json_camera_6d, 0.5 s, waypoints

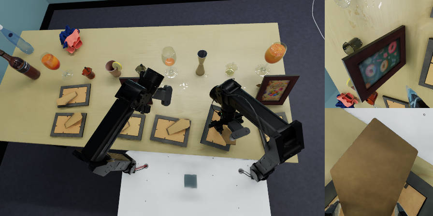R 285 105 825, 16 73 66, -94 32 -13, 50. L -71 -73 782, -3 -17 98, -16 97 17, 86. Camera 943, -13 -33 -93
{"right": {"position": [0.285, 0.105, 0.825], "rotation": [0.311, 0.597, -0.739, -0.937, 0.321, -0.134], "gripper": 0.050}, "left": {"position": [-0.071, -0.073, 0.782], "rotation": [0.986, 0.154, 0.062, -0.162, 0.973, 0.166], "gripper": 0.086}}

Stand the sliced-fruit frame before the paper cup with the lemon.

{"right": {"position": [0.251, 0.091, 0.794], "rotation": [0.103, 0.776, -0.622, -0.988, 0.009, -0.152], "gripper": 0.008}, "left": {"position": [-0.062, -0.066, 0.778], "rotation": [0.984, 0.148, 0.095, -0.166, 0.961, 0.220], "gripper": 0.086}}
